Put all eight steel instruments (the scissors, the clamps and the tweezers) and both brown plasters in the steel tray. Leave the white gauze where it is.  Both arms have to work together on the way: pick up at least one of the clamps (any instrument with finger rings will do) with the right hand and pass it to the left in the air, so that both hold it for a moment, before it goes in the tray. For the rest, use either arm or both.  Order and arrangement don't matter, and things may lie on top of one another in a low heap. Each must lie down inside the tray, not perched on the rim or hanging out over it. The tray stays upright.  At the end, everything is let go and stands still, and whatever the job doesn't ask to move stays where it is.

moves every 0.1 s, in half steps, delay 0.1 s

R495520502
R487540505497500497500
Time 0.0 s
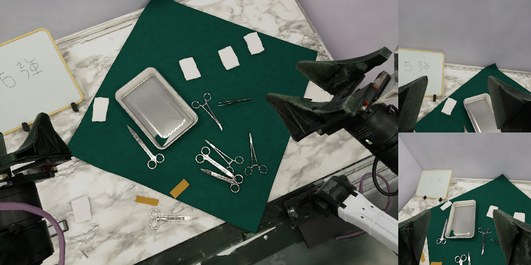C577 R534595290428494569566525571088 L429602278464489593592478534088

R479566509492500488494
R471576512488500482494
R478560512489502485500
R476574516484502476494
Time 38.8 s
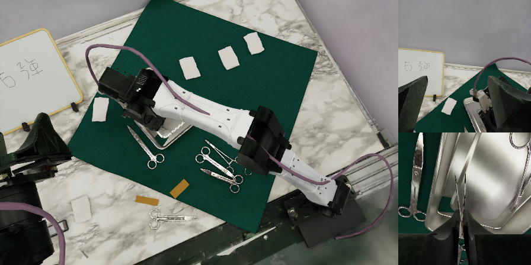C577 R473688295482598506548503588007 L429602278464490593592478534088

R484474528516508513494
R486472529516506513494
R494476526514506508494
R494470526514506508494
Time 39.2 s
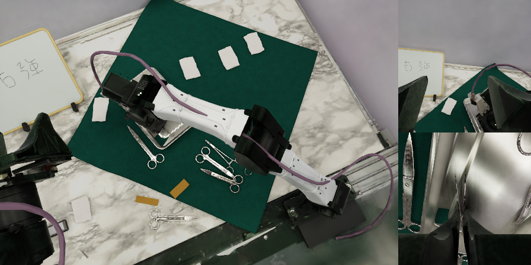C577 R472692295481598506548504587007 L429602278464490593592478534088

R492470525516506509494
R492476525516506509494
R492478525516506509494
R492478525514504508494
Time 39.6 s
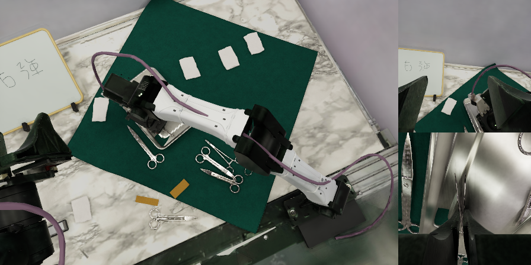C577 R472692295481598507549503587007 L429602278464490593592478534088

R492478525514504508494
R492478525514504508494
R492478525514504508494
R492478525512504507494
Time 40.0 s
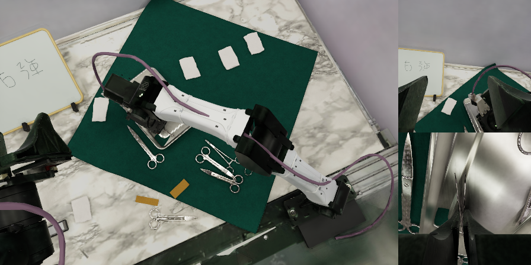C577 R472692295480598507549503587007 L429602278464490593592478534088

R492478525512504507494
R492478525512504507494
R492478525512504507494
R492476525513504505514
R492472525512504507513
R492454525512504507511
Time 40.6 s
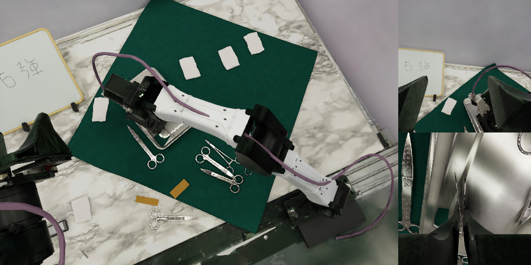C577 R471692294480598507549504587018 L429602278464490593592478534088

R497436529513506505500
R503404525513506505500
R512378518513504505500
R541394495512502503500
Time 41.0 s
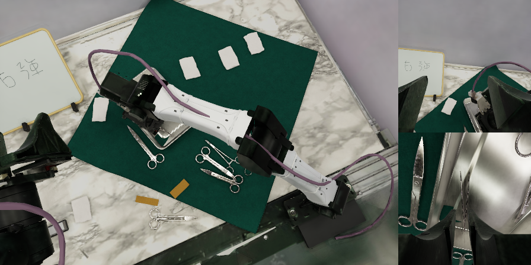C577 R469686295477597509548504587019 L429602278464490593592478534088

R567412474511500500500
R582416458512498503500
R567410459518496514500
R549414466520496524500
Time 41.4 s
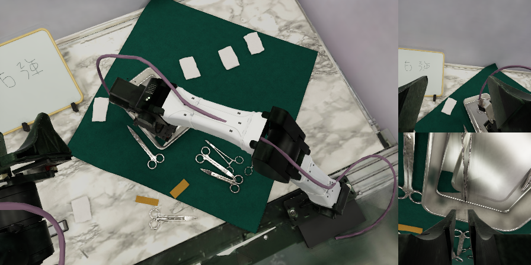C577 R483683286485599504547503588019 L429602278464490593592478534088

R545430469522496524500
R547444470521496522500
R547452470519496521500
R548454468519496521500
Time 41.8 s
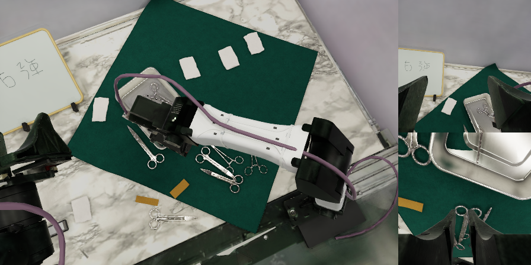C577 R494680276481598506542503591019 L429602278464490593592478534088

R527452487518498520500
R528454486518500520500
R531458483518500518500
R552468470517498516500
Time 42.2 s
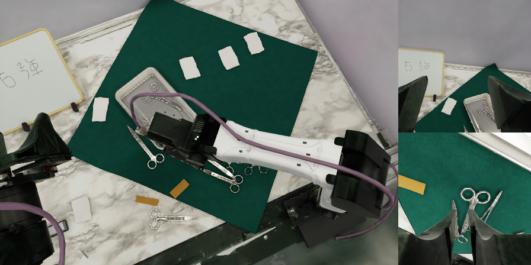C577 R501680270477597507539503592019 L429602278464490593592478534088

R538464481515500515500
R526468489515502517500
R519478497515504517500
R527490492514504514500
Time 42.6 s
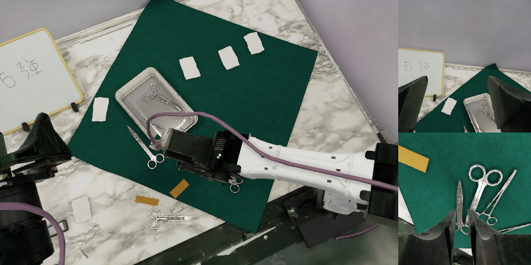C577 R508680263475597507535502593019 L429602278464490593592478534088

R525488491514502512500
R513480499515504515500
R501482509515506517500
R496486516514506514500
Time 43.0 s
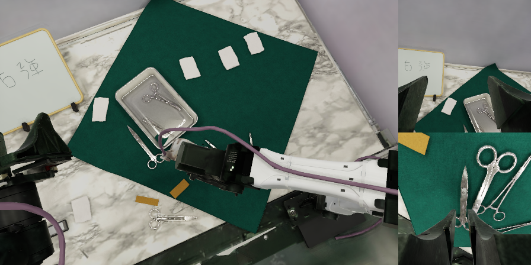C577 R514683259475597507533502594019 L429602278464490593592478534088

R494490519512508514500
R494490519512506514500
R494490519512506512500
R495490517512506512500
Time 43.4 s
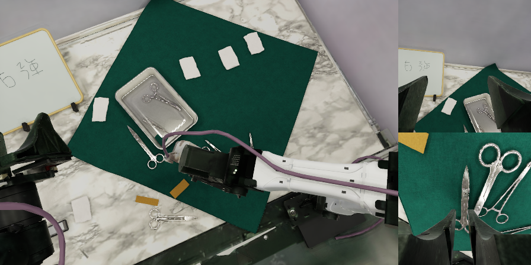C577 R515685258474596507534502594019 L429602278464490593592478534088

R490486518512506512500
R490482520512506512500
R492478520512506512500
R492476520512506512500
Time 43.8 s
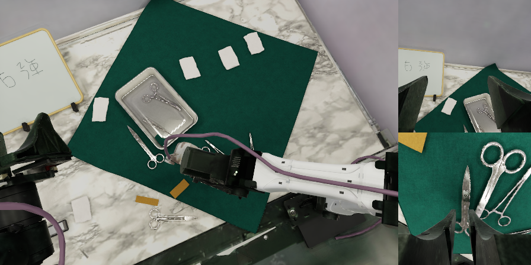C577 R514687258473596507534502594019 L429602278464490593592478534088

R493476521511506509500
R493476521511506509500
R492476518510506508500
R494480515508504508500
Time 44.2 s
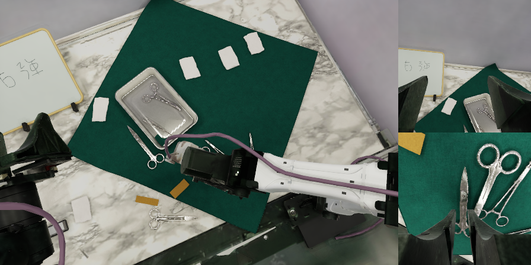C577 R514685259471595511535500594019 L429602278464490593592478534088

R496490509505504504500
R498496506
hold
hold
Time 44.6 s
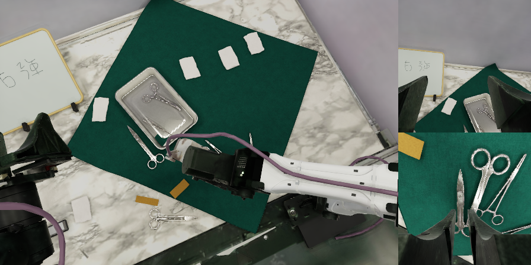C577 R513684260469594514536498593019 L429602278464490593592478534088

hold
R496518500
R494530500498502499500
R491540501
R496542498
R498540499
